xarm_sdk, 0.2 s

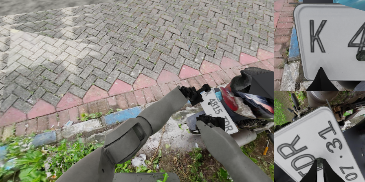R 414 -406 654, 21 -76 -62, 35 65 -68, 9. L 587 -347 635, 20 -76 -61, -97 -25 -1, 0. Base. Camera 162 61 1390, 54 0 -84, 0 -100 0
right.set_servo_cartesian([414.1, -405.8, 653.8, -132.2, 23.7, 175.6])
right.set_gripper_position(84)
left.set_servo_cartesian([586.9, -347.0, 634.6, -179.2, -52.2, -76.3])
left.set_gripper_position(0)
base.move(0.0, 0.0, 0.0)

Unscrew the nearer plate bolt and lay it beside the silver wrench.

right.set_servo_cartesian([413.1, -402.4, 656.9, -131.5, 23.3, 176.4])
right.set_gripper_position(0)
left.set_servo_cartesian([588.0, -350.0, 635.6, -178.5, -52.5, -76.6])
base.move(0.0, -0.1, 0.0)
